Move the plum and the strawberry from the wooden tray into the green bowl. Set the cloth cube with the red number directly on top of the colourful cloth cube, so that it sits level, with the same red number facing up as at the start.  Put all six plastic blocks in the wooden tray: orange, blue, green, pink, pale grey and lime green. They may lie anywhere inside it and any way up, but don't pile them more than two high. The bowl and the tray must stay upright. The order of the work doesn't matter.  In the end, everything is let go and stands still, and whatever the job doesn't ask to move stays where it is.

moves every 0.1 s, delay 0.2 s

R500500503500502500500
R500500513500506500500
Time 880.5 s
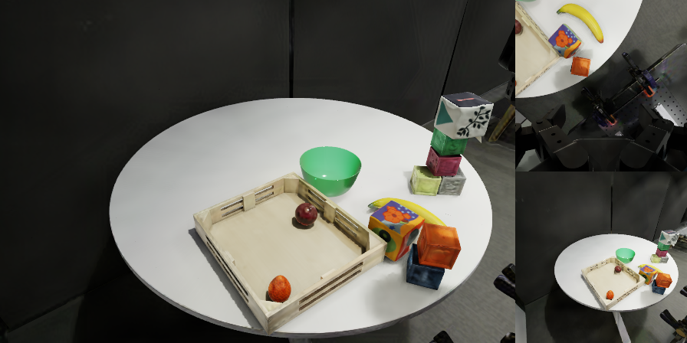C535 R590548347502600499600498490085

R501502527500513500500
R503504542500521500500
R506507554500527500500
R508510565501532500500
R512514572501534501500
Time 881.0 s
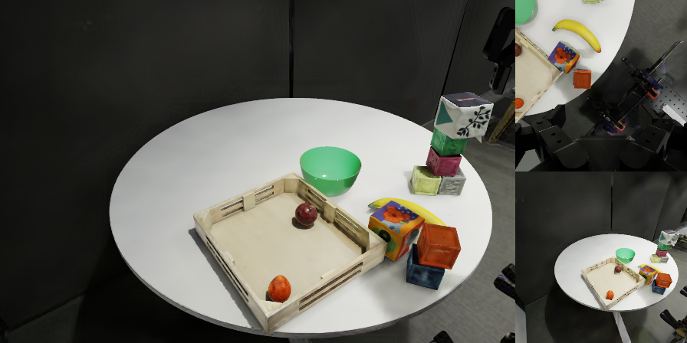C535 R591549358502600499596498472085

R515519576501537501500
R520524577500538501500
R523528576500538500500
R526531572500537500500
R526533565500534500500
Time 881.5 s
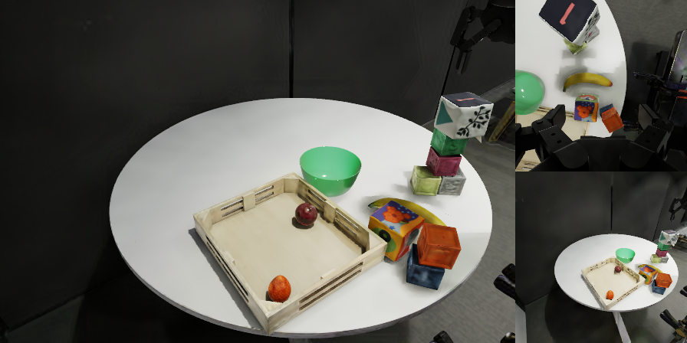C535 R597556392500600500566500425085

R526532557500530501500
R523529547500525501500
R519523535500519500500
R512516520499512500500
R506508508499506500500
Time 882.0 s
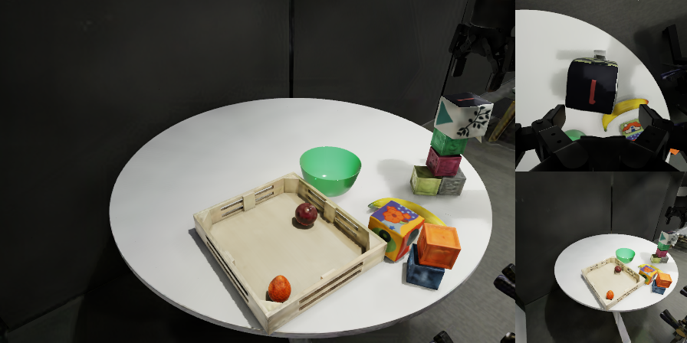C535 R608569417500600500526501404085

R502503502
hold
R501502500
R501502499
R501502499
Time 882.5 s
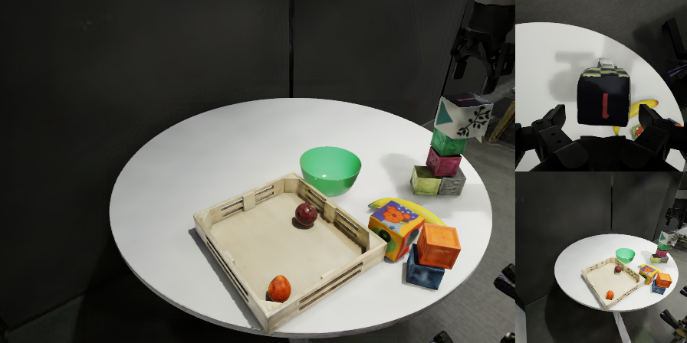C535 R610572422500600500516500401085

R501502499
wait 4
R499506498
R498512498
R498516498
R498516499
R498516499
R498516500
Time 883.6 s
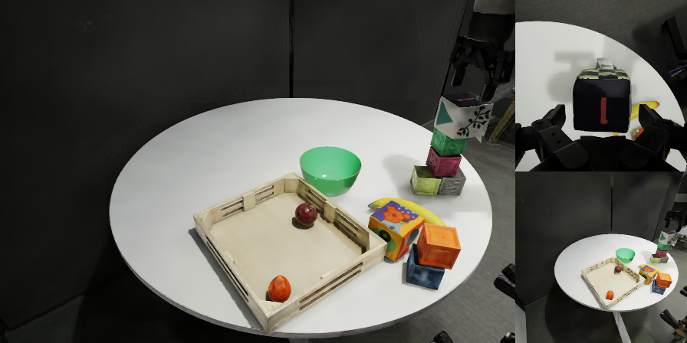C535 R611577422500600500515500401085

R498516500
R498516500
R498516499
R498512500
R498508500
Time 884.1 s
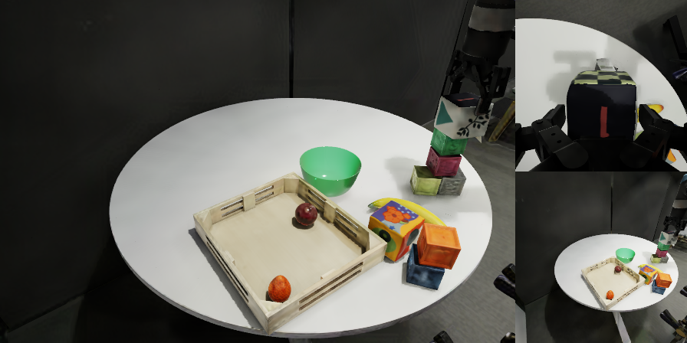C535 R611584422500600500515500401085

R498503500500500500460
R498501499500500500460
R498500500501499500460
R498500500501499500460
R498486498500499500460
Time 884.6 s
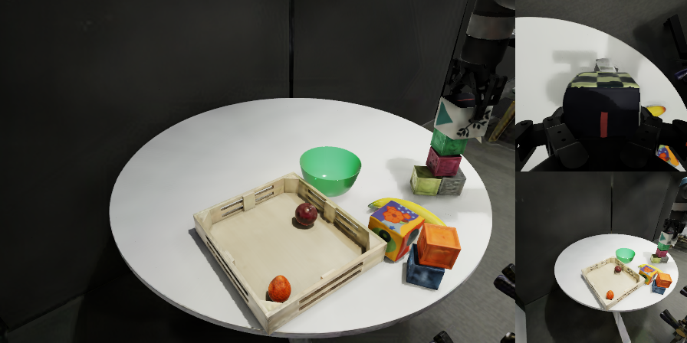C535 R611587422500600499515500401066

R498471496500500500460
R495463489500500500460
R493464482
R490468475
R490470473
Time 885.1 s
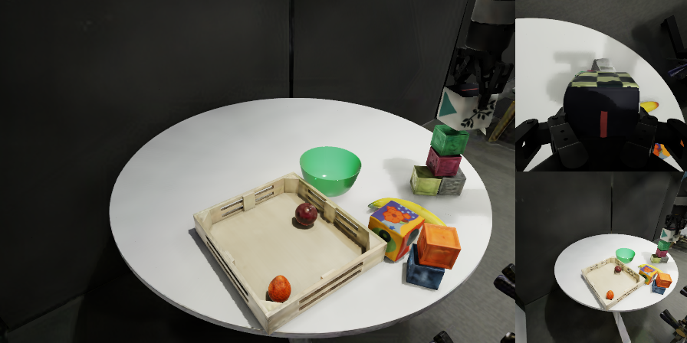C535 R610578419500600499515499401062

R493482482
R497491492
R499498500
R499498500
hold
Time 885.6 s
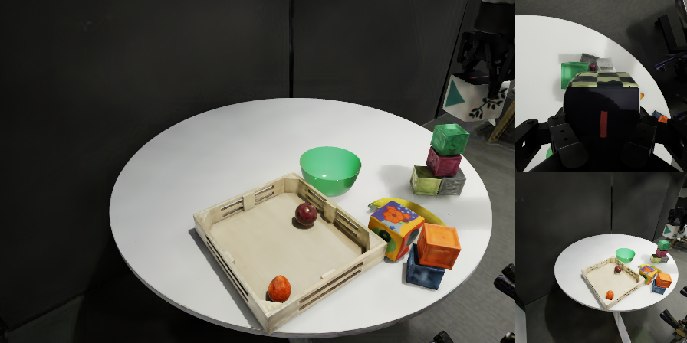C535 R607570411500600499515499401062

hold
R485509493501496500490
R449535474501485500490
R410564444500472500490
R393580416500464500490
R432553439500476500490
R448544439500479500490
R467531454499485500490
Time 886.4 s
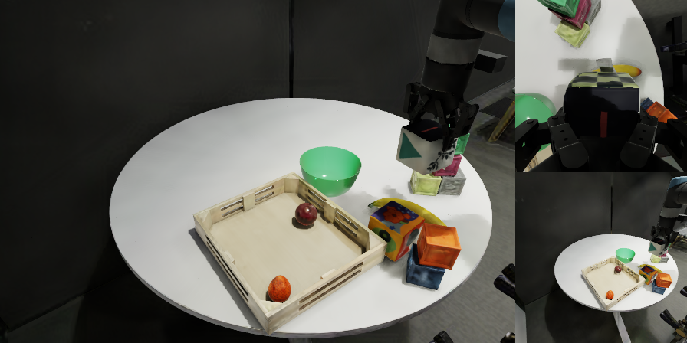C535 R577591390500600500547500412062

R473526461499488500490
R494508491
hold
hold
hold
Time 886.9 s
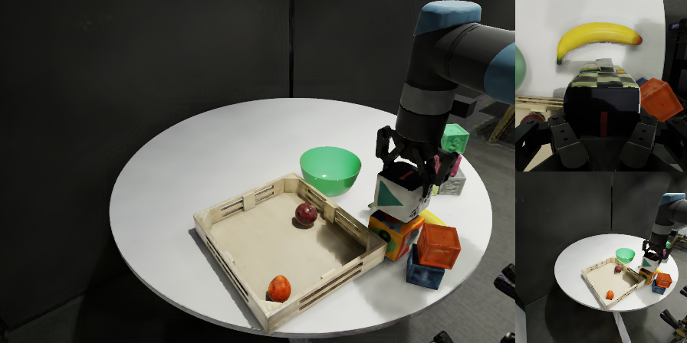C535 R565601376500600500561500421062

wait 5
R501505500
R501511499
R501513499
R500511500
R500508500
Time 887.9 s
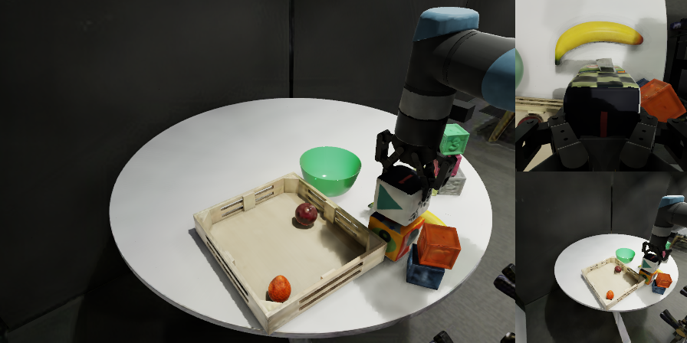C535 R565603375500600500561500421062

R500507500
R501504499500499500522
R501502499500499500522
R501500499500500500522
R500499500500500500518
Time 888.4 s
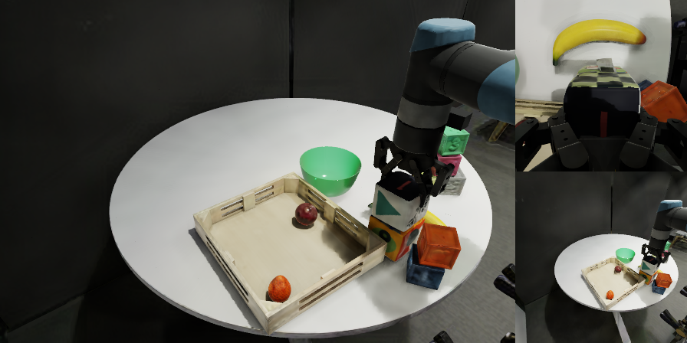C535 R565607376500600500562500421064

R500485500500500500505
R500471500
R491460496501500500476
R482459492501500500475
R484473493500500500476
